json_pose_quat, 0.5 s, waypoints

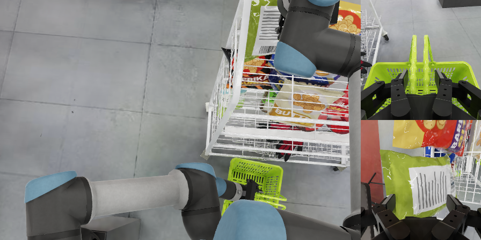R 643 -209 1105, 34 1 -94, -94 -3 -34, 85. L 220 -340 317, -7 -74 -67, -100 10 0, 45. Camera 164 -11 1911, 22 2 -97, 10 -99 0
{"right": {"position": [0.643, -0.209, 1.105], "rotation": [0.127, -0.707, 0.685, -0.121], "gripper": 0.085}, "left": {"position": [0.220, -0.340, 0.317], "rotation": [0.303, 0.613, -0.676, 0.274], "gripper": 0.045}}

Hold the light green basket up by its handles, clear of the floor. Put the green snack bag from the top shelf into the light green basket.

{"right": {"position": [0.630, -0.209, 1.077], "rotation": [0.075, -0.716, 0.691, -0.071]}, "left": {"position": [0.221, -0.338, 0.316], "rotation": [0.303, 0.615, -0.676, 0.271], "gripper": 0.000}}
